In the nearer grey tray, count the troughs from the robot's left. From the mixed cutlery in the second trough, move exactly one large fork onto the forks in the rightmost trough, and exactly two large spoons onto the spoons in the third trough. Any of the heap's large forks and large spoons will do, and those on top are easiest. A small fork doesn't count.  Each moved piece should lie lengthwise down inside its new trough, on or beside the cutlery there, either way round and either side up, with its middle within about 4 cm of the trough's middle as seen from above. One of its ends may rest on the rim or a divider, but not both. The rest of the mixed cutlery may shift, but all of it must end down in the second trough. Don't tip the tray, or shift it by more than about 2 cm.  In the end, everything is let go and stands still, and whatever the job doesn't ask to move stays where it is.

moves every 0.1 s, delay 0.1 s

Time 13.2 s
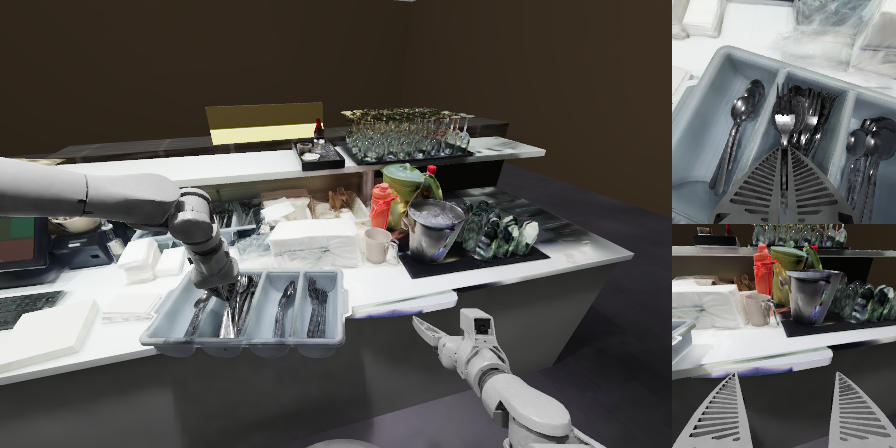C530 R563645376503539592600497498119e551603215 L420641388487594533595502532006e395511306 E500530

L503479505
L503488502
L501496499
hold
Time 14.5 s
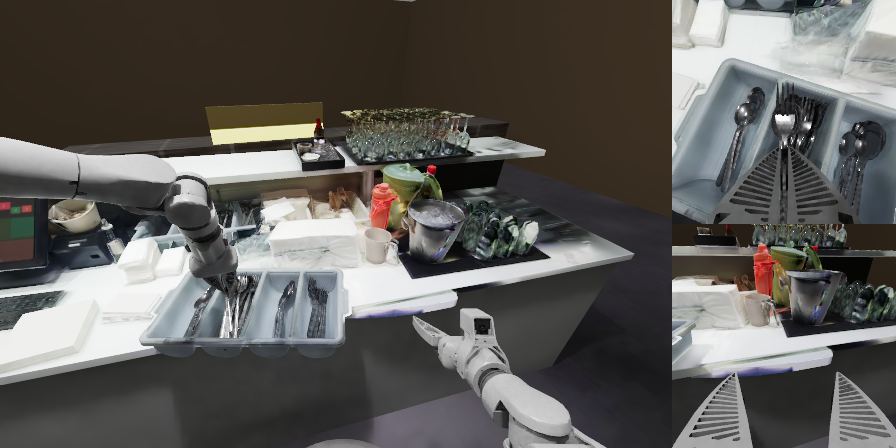C530 R563645376503539592600497498119e551603215 L421636389488594533595501530006e396507305 E500530

L524491507497507494495
L536488508496510492495
L547492507496511492495
L553498504496510493495
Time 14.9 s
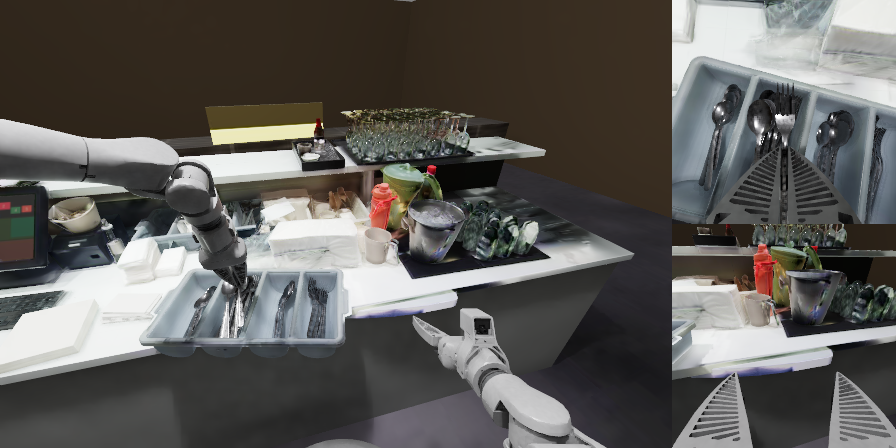C530 R563645376503539592600497498119e551603215 L432632391500596529598494520006e400505308 E500530

L557502502496509495495
L558504502497508495495
L559505502497507495495
L558505501497507495495
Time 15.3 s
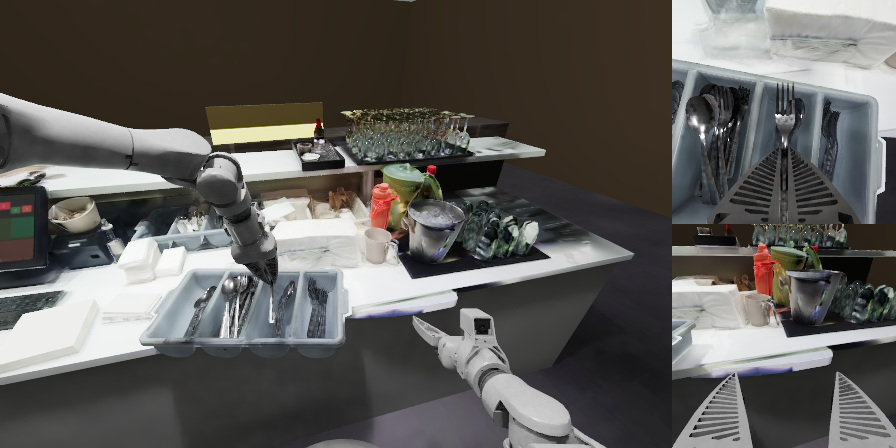C530 R563645376503539592600497498119e551603215 L453632393511596524599487509006e409506315 E500530

L558508501497508495495e525518519
L558511500496508495495e526524519
L547530497496506497495
L541541497497505497495
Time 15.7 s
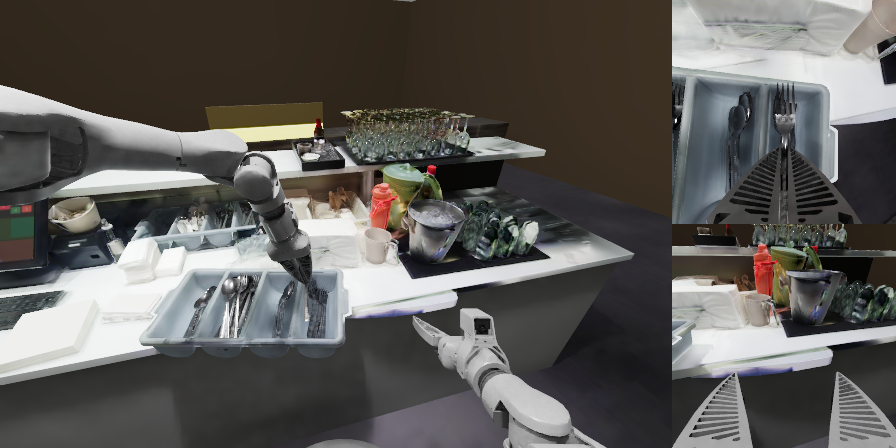C530 R563645376503539592600497498119e551603215 L476634394520596519598479500006e419512322 E500530

L528545498498504498495
L516546499
L507537499e509529505
L503527499e503523502
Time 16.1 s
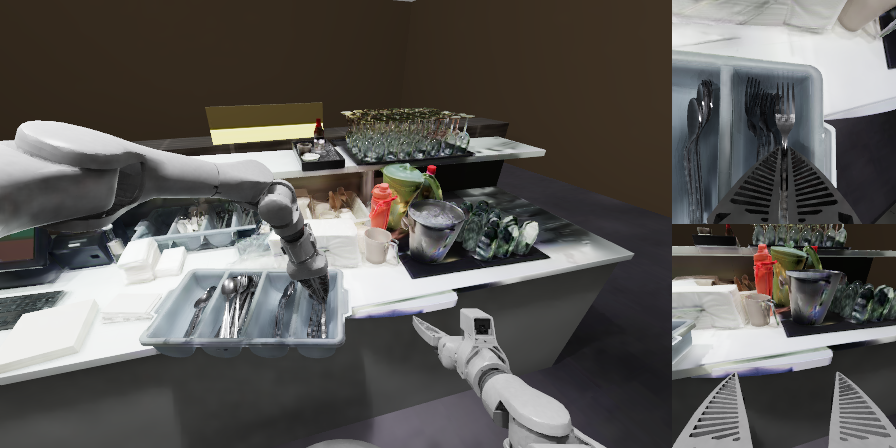C530 R563645376503539592600497498119e551603215 L486650394524596516597477496006e429522327 E500530

L498520497
L499515498
L500508501500500500514
L500504501500500500510
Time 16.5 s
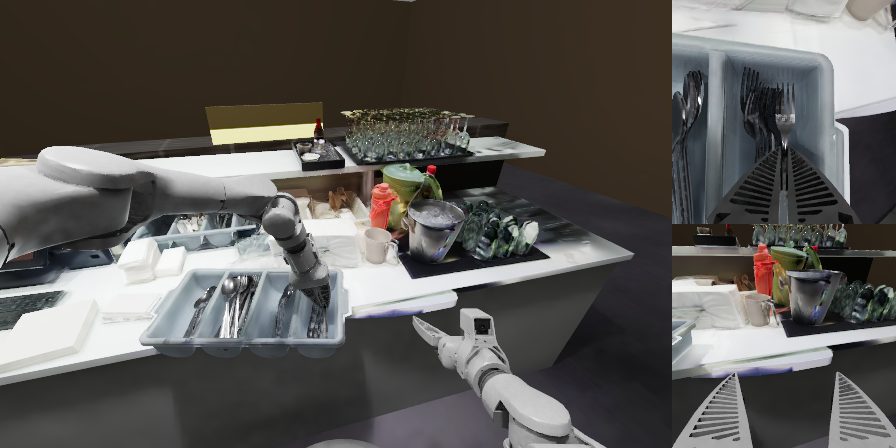C530 R563645376503539592600497498119e551603215 L486656393523596515597477497007e430527328 E500530

L500502501500500500508
L499501500
hold
hold
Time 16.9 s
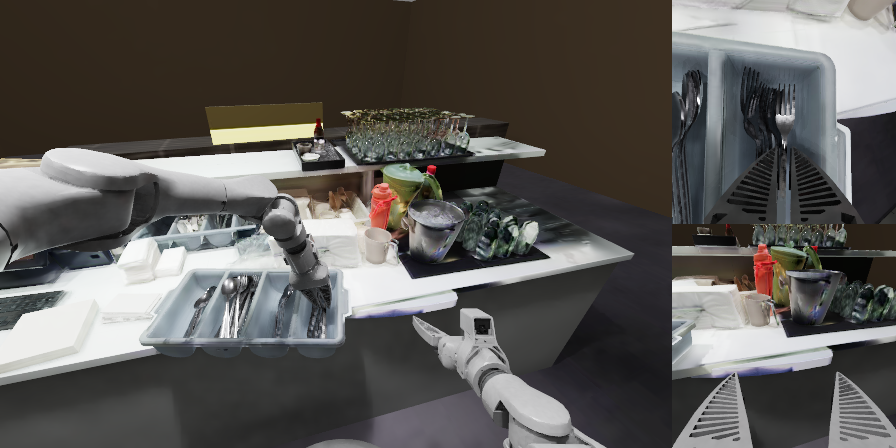C530 R563645376503539592600497498119e551603215 L486656394523596515597477497014e430527328 E500530

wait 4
L499492500
L497484500
L491466499
L487454498
L472452498502498500500
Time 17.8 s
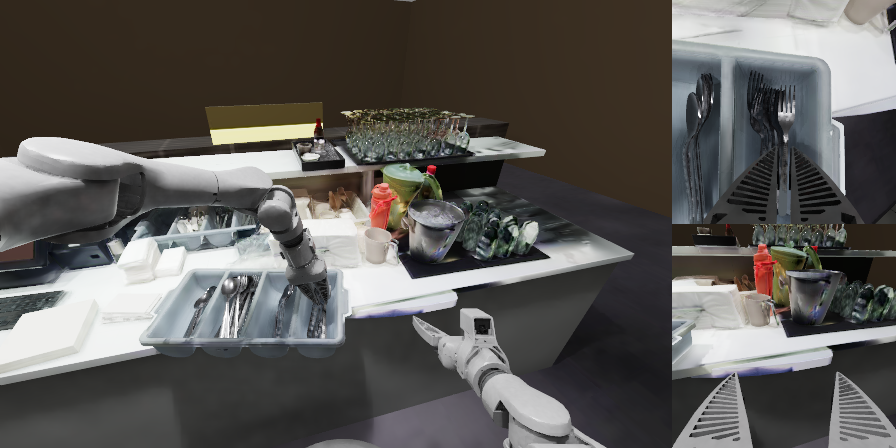C530 R563645376503539592600497498119e551603215 L484649392523596515597477497014e425523326 E500530

L460457497503497500500e453481478
L447473496503495499507e449491474
L438489493502495500507
L436497492502495500505
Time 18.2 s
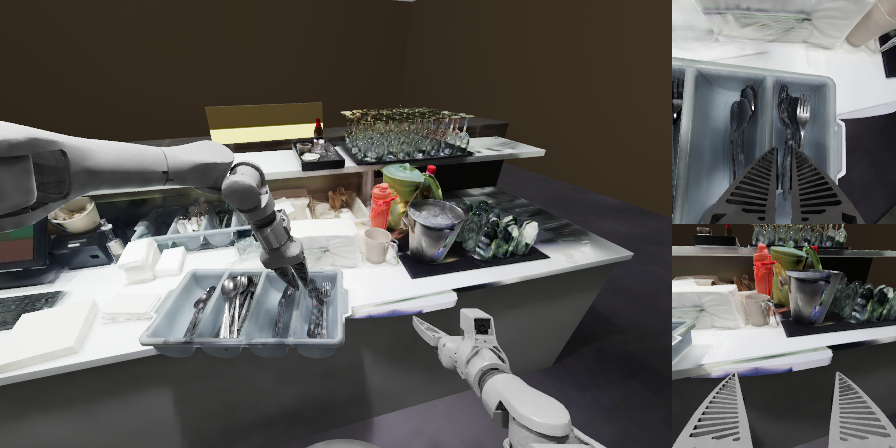C530 R563645376503539592600497498119e551603215 L464636390522596519597477501020e407517317 E500530

L439497493502495500500
L438499492502494500500
L439500492502494500500e467507468
L438500492502494500500e470508468
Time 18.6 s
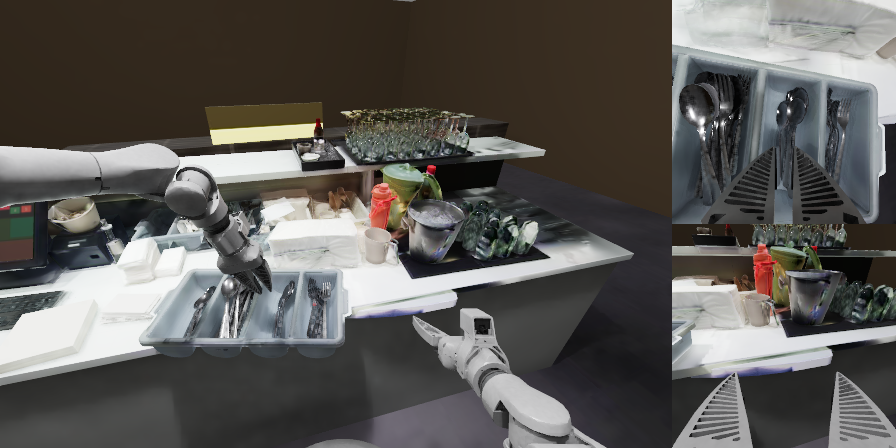C530 R563645376503539592600497498119e551603215 L444635388521595524597477506021e395517307 E500530

L437505487501495500500
L444509490501495500500
L450511495502495500500
L470516499501497500500
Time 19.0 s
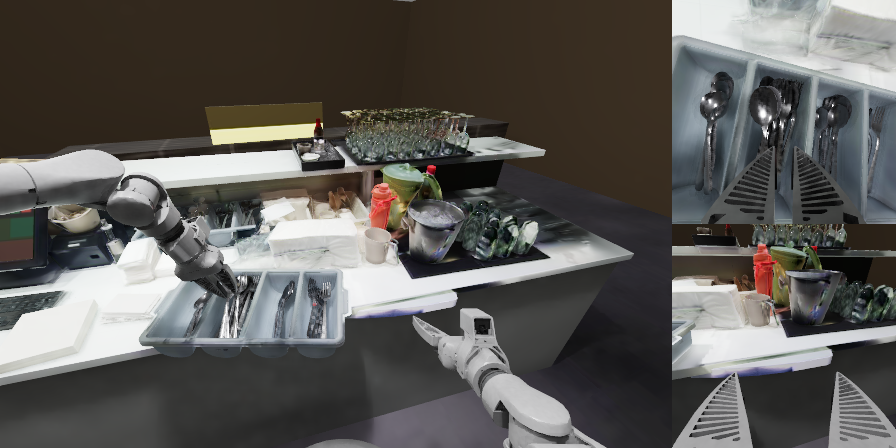C530 R563645376503539592600497498119e551603215 L421637385519594528597477511021e387519297 E500530

L487518501
L498512502
L499505501
hold
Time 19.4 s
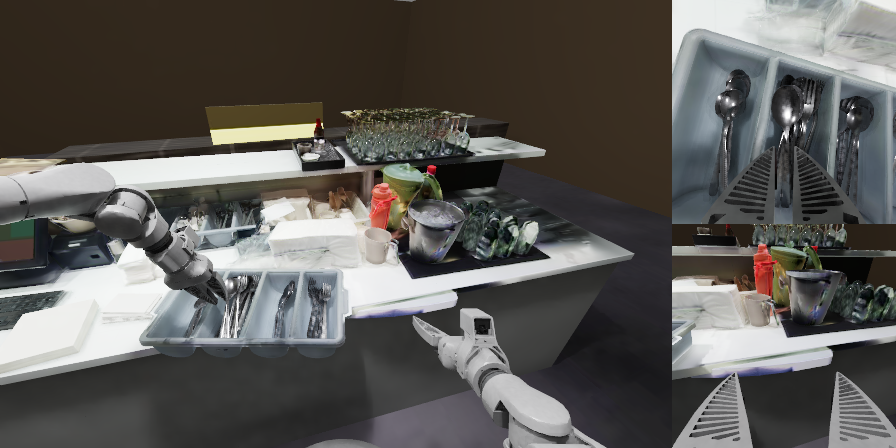C530 R563645376503539592600497498119e551603215 L416642385519594528597477513021e386521297 E500530

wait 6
L501505503
L502510505500499500500
L503512505
L503511504
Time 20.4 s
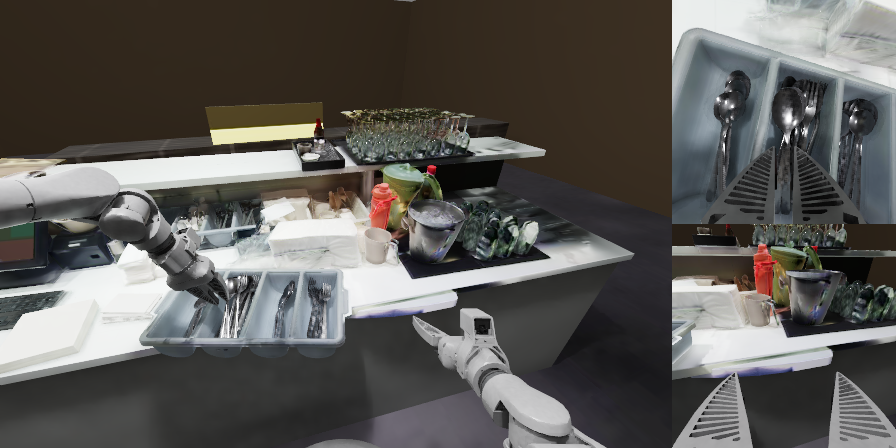C530 R563645376503539592600497498119e551603215 L416645387518594529596477514021e387522298 E500530

L502509503
L502509503500499501500
L502508503
L503508502
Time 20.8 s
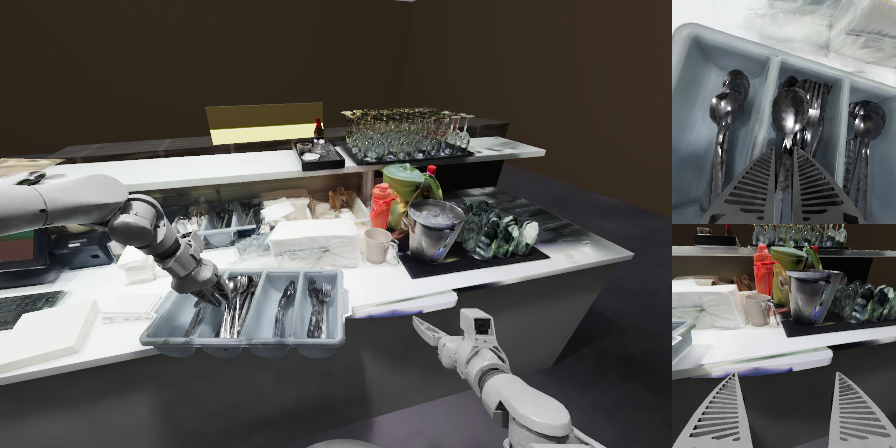C530 R563645376503539592600497498119e551603215 L417648388517594529597478514021e388523300 E500530

L504505501
L503503501
L501501501500500500486
L501501500500500500486
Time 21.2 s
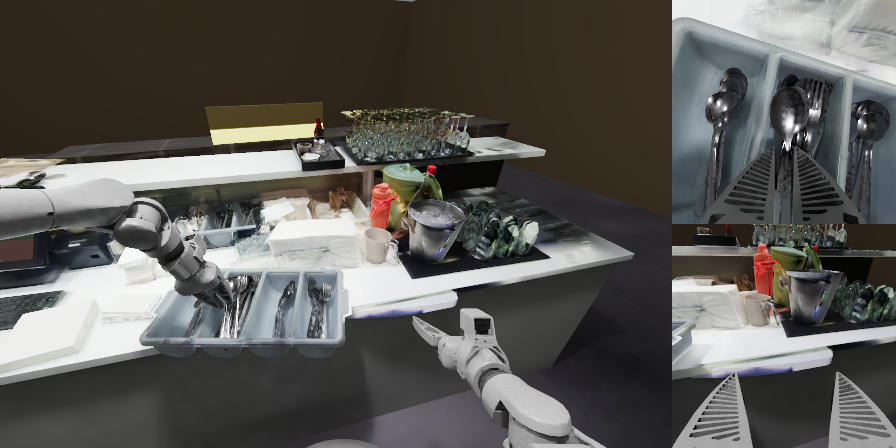C530 R563645376503539592600497498119e551603215 L417650389517594529596478515013e389524301 E500530

L501500500500500500494
hold
hold
hold
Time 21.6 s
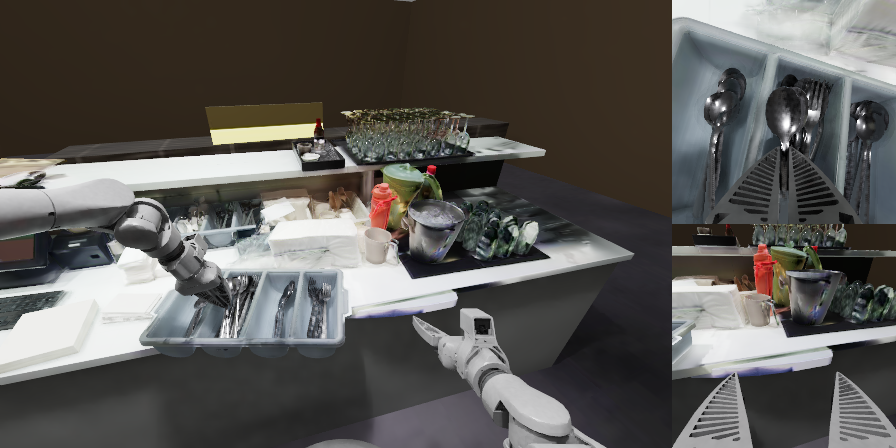C530 R563645376503539592600497498119e551603215 L418650389517594529596478514008e389524301 E500530

L500493500
L500486501
L501474502
L505465503
L505468504
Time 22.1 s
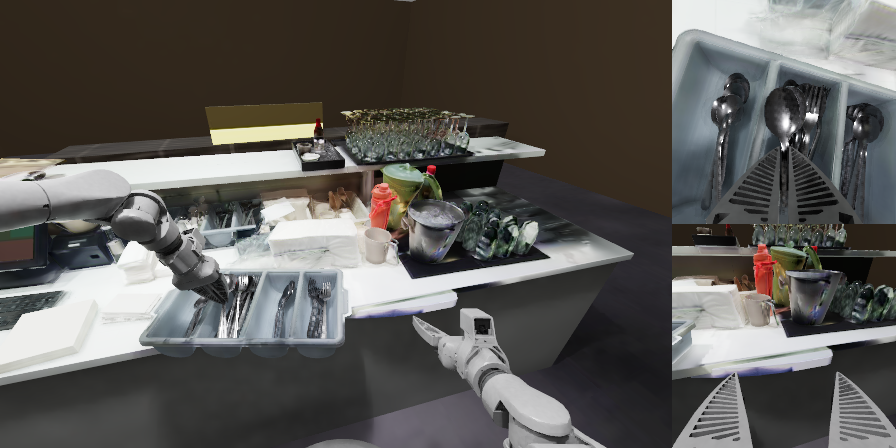C530 R563645376503539592600497498119e551603215 L417645389516594529597479515008e389522301 E500530

L504475503
L504486501
L504493500
L504497499
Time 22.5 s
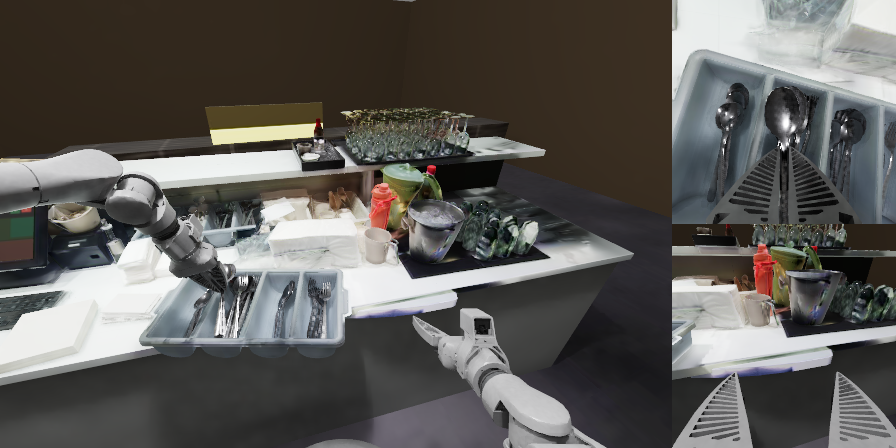C530 R563645376503539592600497498119e551603215 L417637390516594529597479515008e388519300 E500530

L504497499
L503497499
L503497499
L503498500
L503499500
